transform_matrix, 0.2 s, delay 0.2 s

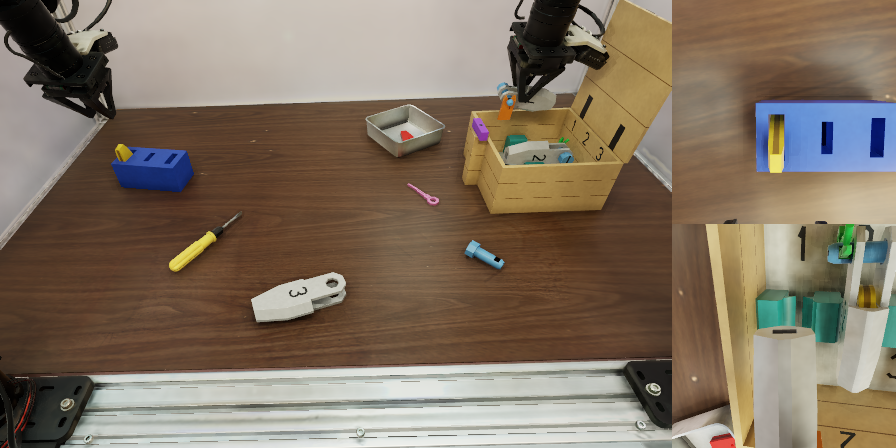R 448 -293 150, 17 3 -99, -99 -1 -17, 21. L 422 397 153, 33 -6 -94, -20 -98 0, 31. Camera -215 10 454, 75 1 -66, -1 -100 -3
right matrix: 0.016 -0.986 0.166 0.448 -0.999 -0.011 0.030 -0.293 -0.028 -0.166 -0.986 0.150; gripper: 0.021
left matrix: 0.924 -0.197 0.328 0.422 -0.187 -0.980 -0.061 0.397 0.334 -0.005 -0.943 0.153; gripper: 0.031

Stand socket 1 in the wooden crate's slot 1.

right matrix: -0.005 -0.983 0.185 0.454 -1.000 0.002 -0.015 -0.302 0.015 -0.185 -0.983 0.151; gripper: 0.000
left matrix: 0.949 -0.194 0.249 0.415 -0.187 -0.981 -0.052 0.400 0.255 0.003 -0.967 0.139; gripper: 0.030
